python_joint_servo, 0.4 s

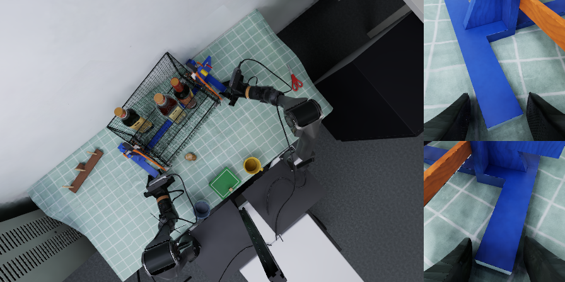R joints -13 117 -48 -64 -38 27, 439 -260 15, 66 42 -62, 53 -85 -1, 44. L joints -17 105 -16 -6 -47 -3, 326 228 18, 78 -11 -62, -14 -99 -1, 46. Camera 252 -44 1085, 3 -2 -100, -63 -78 0
right.servo_j([-0.233, 2.048, -0.843, -1.115, -0.667, 0.479])
right.gripper.move(0.044)
left.servo_j([-0.294, 1.825, -0.280, -0.113, -0.824, -0.054])
left.gripper.move(0.046)

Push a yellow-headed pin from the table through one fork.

right.servo_j([-0.228, 2.045, -0.847, -1.102, -0.661, 0.470])
right.gripper.move(0.000)
left.servo_j([-0.279, 1.826, -0.294, -0.092, -0.820, -0.061])
left.gripper.move(0.000)
